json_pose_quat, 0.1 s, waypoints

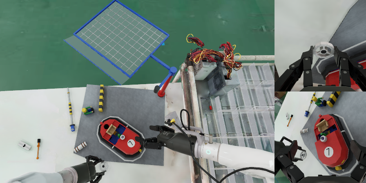R 528 -23 198, 25 77 -59, 52 -62 -59, 100. L 380 151 50, 9 -34 -94, 95 31 -1, 41. Camera 447 23 918, 34 -3 -94, 3 -100 4
{"right": {"position": [0.528, -0.023, 0.198], "rotation": [0.391, -0.869, -0.196, -0.233], "gripper": 0.100}, "left": {"position": [0.380, 0.151, 0.050], "rotation": [0.139, 0.579, 0.796, -0.110], "gripper": 0.041}}

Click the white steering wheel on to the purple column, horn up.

{"right": {"position": [0.523, -0.025, 0.191], "rotation": [0.392, -0.868, -0.198, -0.231], "gripper": 0.089}, "left": {"position": [0.386, 0.148, 0.060], "rotation": [0.139, 0.578, 0.796, -0.111], "gripper": 0.000}}
